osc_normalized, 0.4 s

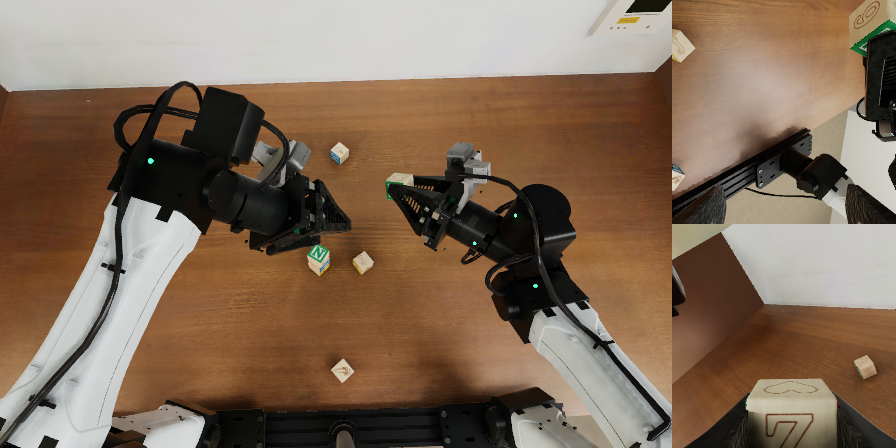R 330 -75 275, 61 78 -13, 67 -59 -44, 31. L 260 32 289, -2 -73 -69, 4 -69 72, 60. Camera 69 30 787, 37 -2 -93, -3 -100 1

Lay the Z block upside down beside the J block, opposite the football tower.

[-0.319, -0.036, 0.297, 0.356, -0.155, 0.015, 0.60, -0.095, -0.089, 0.237, -0.299, 0.288, 0.174, -0.20]
